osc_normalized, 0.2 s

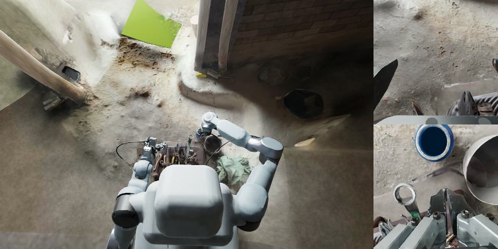R 458 -82 164, 1 9 -100, -34 -94 -9, 5. L 411 214 231, 79 -11 -60, -15 -99 -1, 101. Camera 27 7 1533, 35 1 -94, 4 -100 0

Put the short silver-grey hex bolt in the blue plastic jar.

[0.159, -0.014, -0.046, 0.028, -0.037, 0.004, 1.00, 0.000, 0.000, 0.000, 0.000, 0.000, 0.000, -1.00]
